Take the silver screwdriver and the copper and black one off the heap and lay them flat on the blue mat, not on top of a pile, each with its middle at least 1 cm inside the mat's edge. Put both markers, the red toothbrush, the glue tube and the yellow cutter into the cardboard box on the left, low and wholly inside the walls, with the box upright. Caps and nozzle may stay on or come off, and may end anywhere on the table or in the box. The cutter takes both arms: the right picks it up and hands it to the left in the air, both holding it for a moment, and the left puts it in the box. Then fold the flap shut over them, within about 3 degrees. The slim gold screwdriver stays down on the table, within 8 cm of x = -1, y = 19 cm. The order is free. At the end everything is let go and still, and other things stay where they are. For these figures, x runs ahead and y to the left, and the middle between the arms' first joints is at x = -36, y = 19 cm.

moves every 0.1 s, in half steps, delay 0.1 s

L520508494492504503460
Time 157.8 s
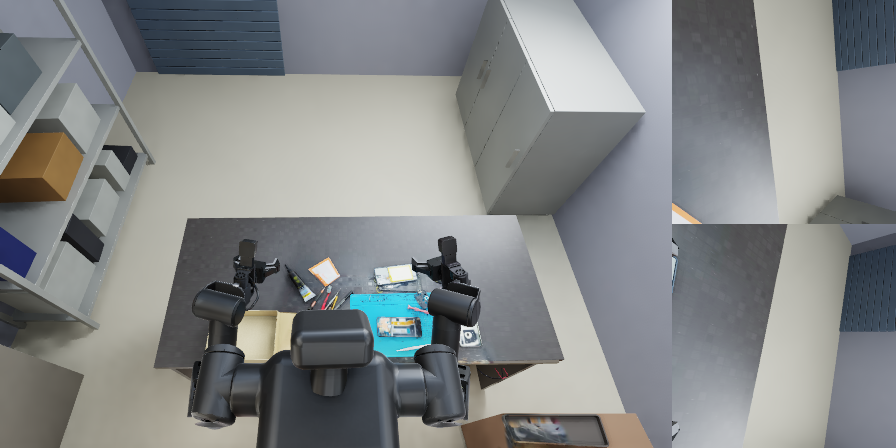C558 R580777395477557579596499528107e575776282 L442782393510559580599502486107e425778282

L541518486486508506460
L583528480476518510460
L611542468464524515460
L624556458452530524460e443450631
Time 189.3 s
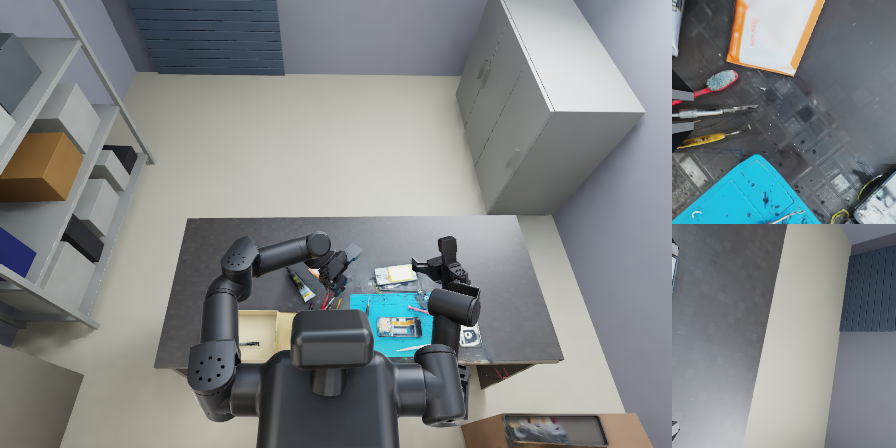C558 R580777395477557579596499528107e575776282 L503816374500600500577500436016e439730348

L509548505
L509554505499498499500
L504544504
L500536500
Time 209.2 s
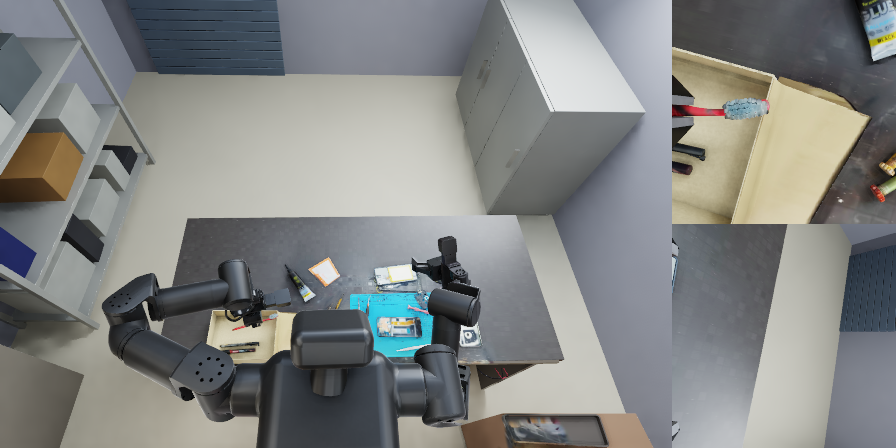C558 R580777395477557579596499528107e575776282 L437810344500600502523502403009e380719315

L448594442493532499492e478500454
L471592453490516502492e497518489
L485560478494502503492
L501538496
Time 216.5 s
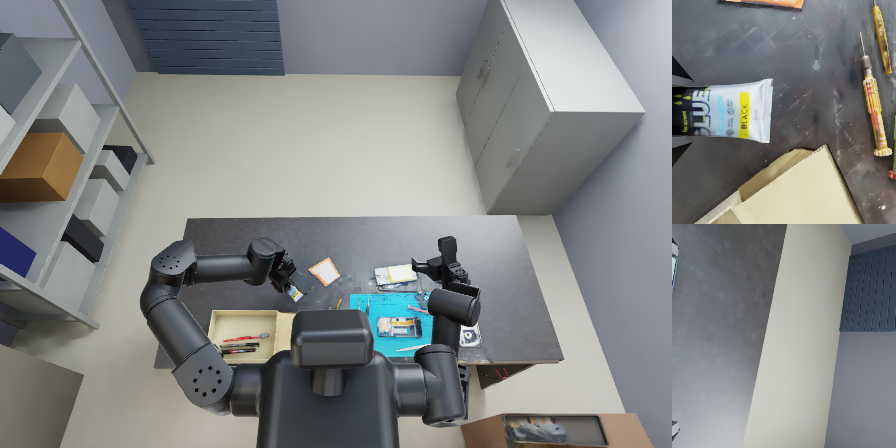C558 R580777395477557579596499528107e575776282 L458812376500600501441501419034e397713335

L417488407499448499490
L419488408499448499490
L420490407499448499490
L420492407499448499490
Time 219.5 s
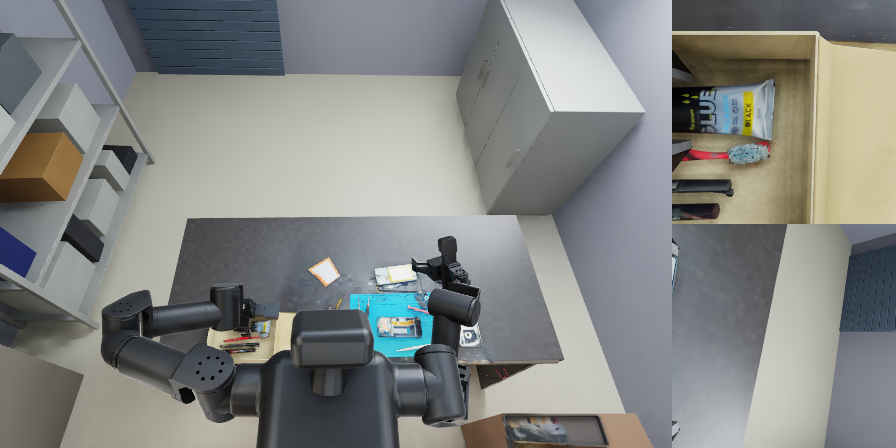C558 R580777395477557579596499528107e575776282 L429826346500600500501500400043e377721308

L497400503
L499420507
L502448507
L500476503
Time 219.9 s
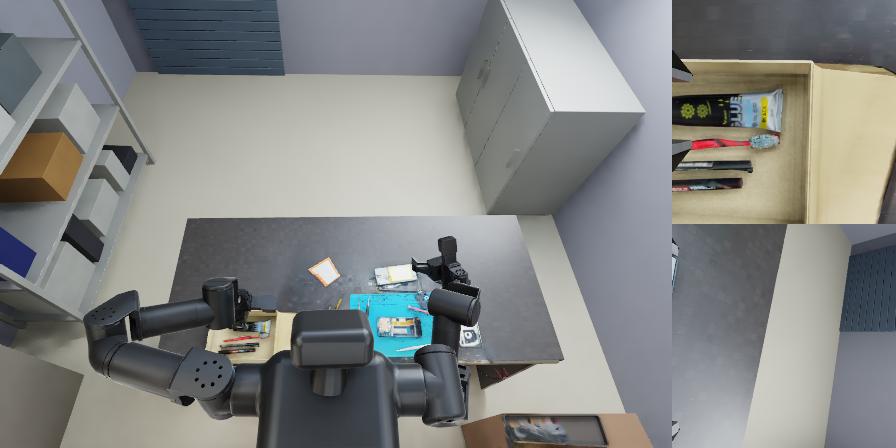C558 R580777395477557579596499528107e575776282 L428810346500600500501500400043e374716304

L500490503
hold
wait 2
Re528492491
Re555484483
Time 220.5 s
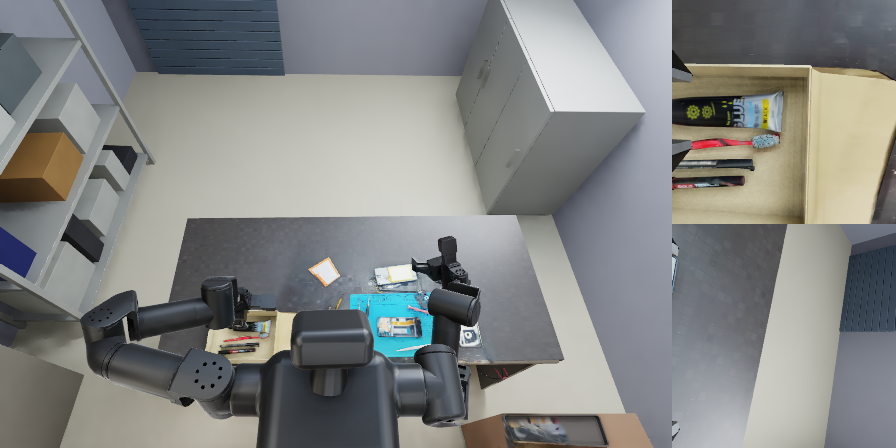C558 R579777395477556579596499528107e576776281 L428808346500600500501500400043e374715303

R508500497e566478480
R508500497e566474480
R508500497e565470482
R510502498e562468482
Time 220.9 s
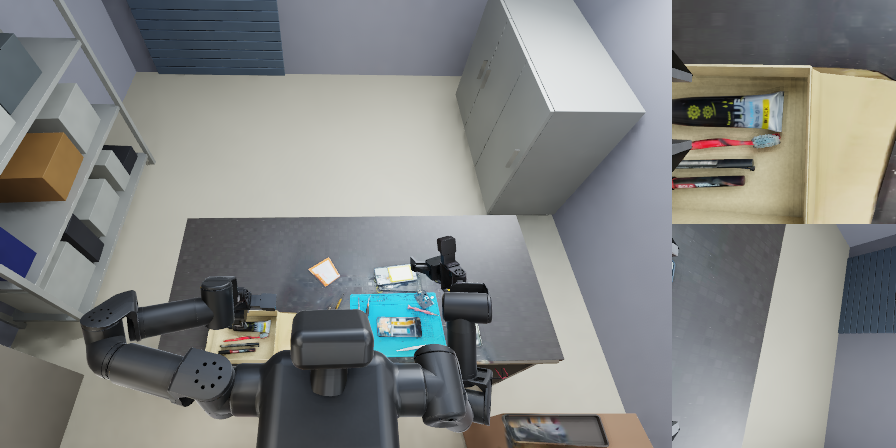C558 R579777395477556579596500529107e588771278 L428808346500600500501500400043e373715303

R508504497e560464483
R508504497e560460483
R507504498e551464488
R507504498
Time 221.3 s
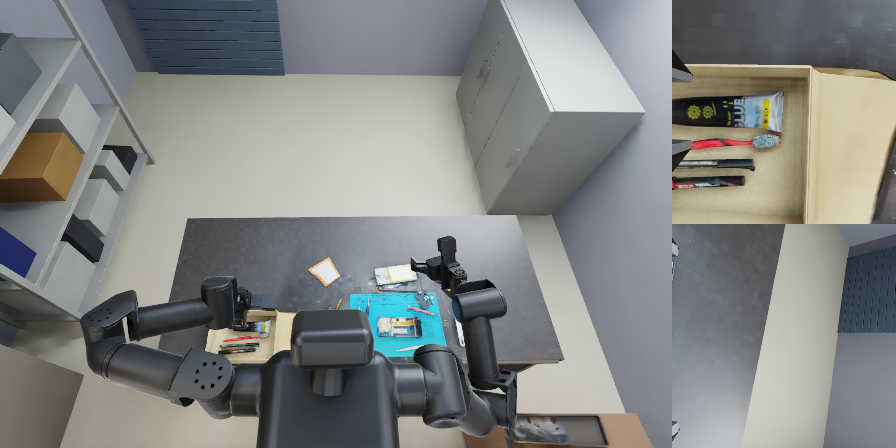C558 R579776395477556580596499528107e600765275 L428808346500600500501500400043e373715303

R504504498
hold
hold
hold
R507512493493502499460
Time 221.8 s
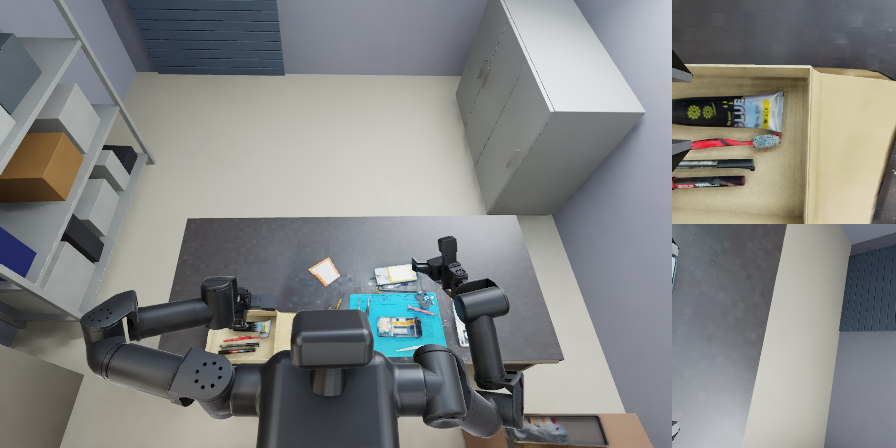C558 R580777395477556579596499528107e603762275 L428808346500600500501500400043e373715303

R517522486484504499460
R533536474470508496460
R547548465459512494460
R554550463457514492461
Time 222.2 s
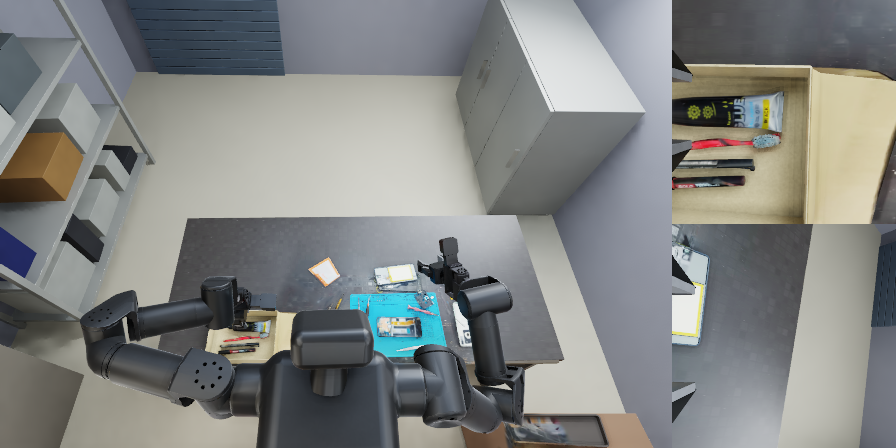C558 R585785389482570569597502524059e604761278 L428808346500600500501500400043e373715303

R554550463456514494474e550448546
R557556461453514494489
R567564453447516491500e569414544
R568568452446516490500e552422550
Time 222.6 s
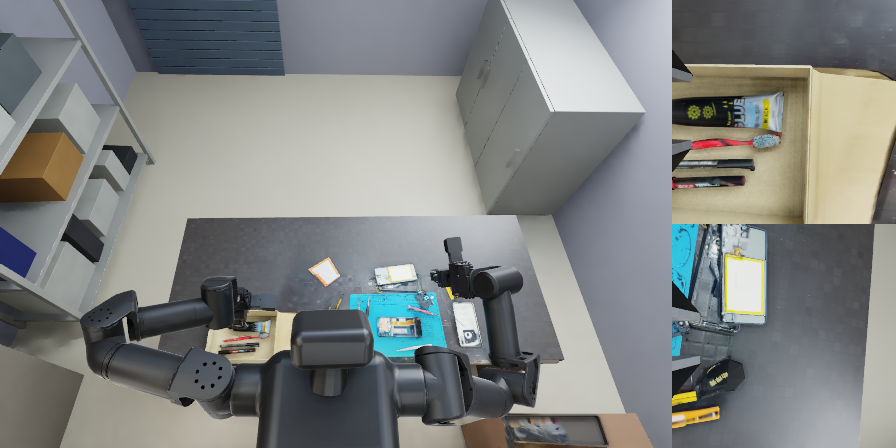C558 R594796381490589544599504515027e611753288 L428808346500600500501500400043e373715303

R567566453449516490500
R553558459456512494500
R546550464460510495500e510452554
R533532477472508495500
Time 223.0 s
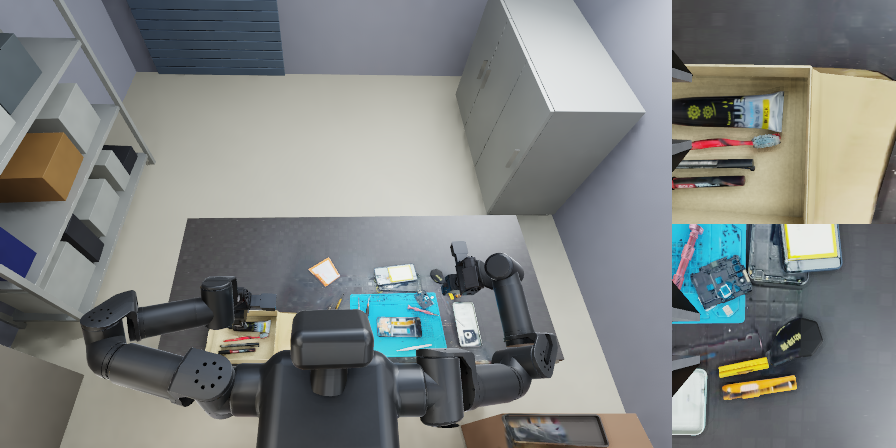C558 R605809371497599511600503503027e617741298 L428808346500600500501500400043e373715303

R525520488483506495500
R507508496493502499500
hold
hold
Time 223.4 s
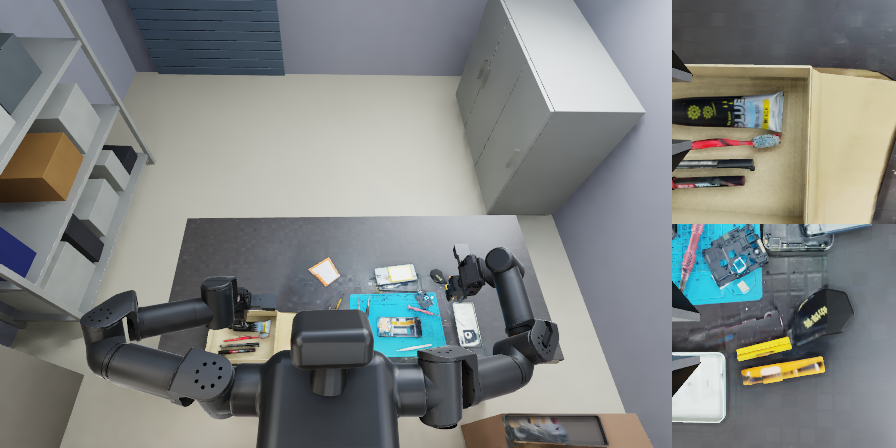C558 R609813368499600500600501500027e617737303 L428808346500600500501500400043e373715303

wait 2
R507518510500490500495
R515536519500480500495
R518546531501470499491
R515558536501466499493
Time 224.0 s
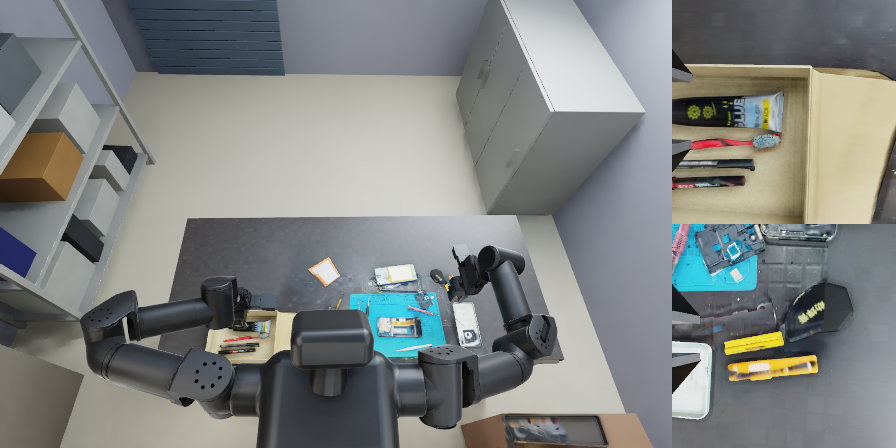C558 R612818371499600500600501509022e617736306 L428808346500600500501500400043e373715303

R510552524499474499500e494480533
R506540508497488497500e493488521
R511528503
R501526501
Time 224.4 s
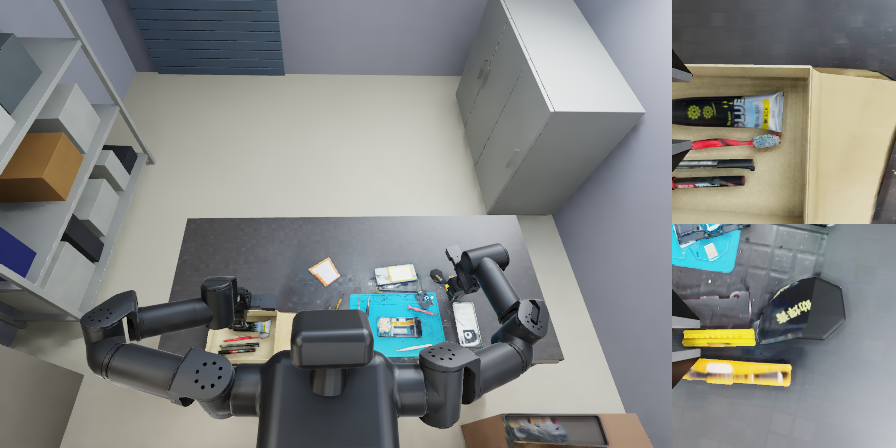C558 R614827375500600500597500522016e616733311 L428808346500600500501500400043e373715303

R497518500501498501495
R497508497500500503495
R500504497500500500493
R498504496499500499494
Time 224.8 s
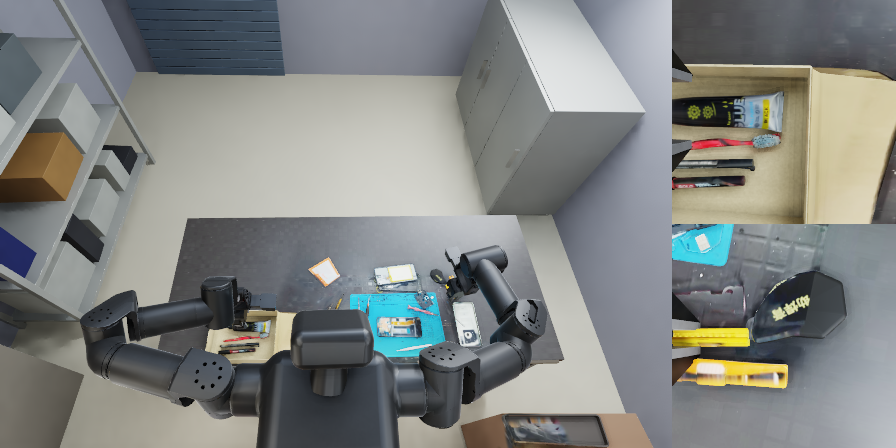C558 R614830375500600501597500523013e615734311 L428808346500600500501500400043e373715303

R498504496499500499495
R497504497499500501495
R498490496499500501505
R498476496
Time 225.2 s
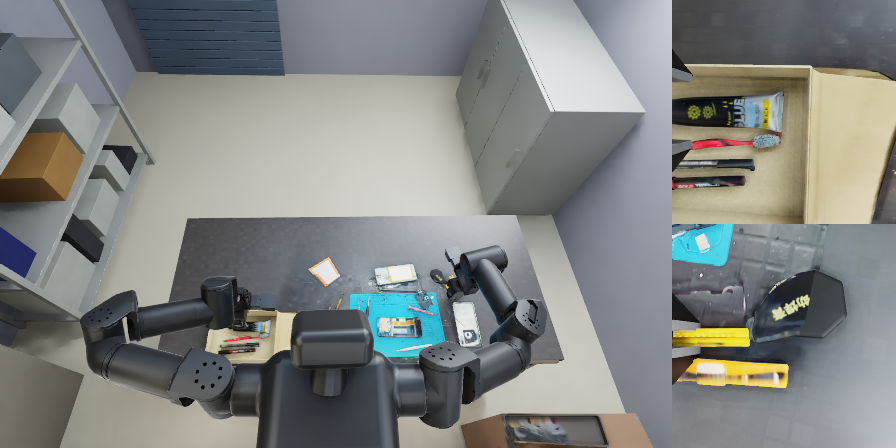C558 R614830375500600500597500523012e615734311 L428808346500600500501500400043e373715303

R500452503
R500436506e518462498
R502448507e516464501
R506466506
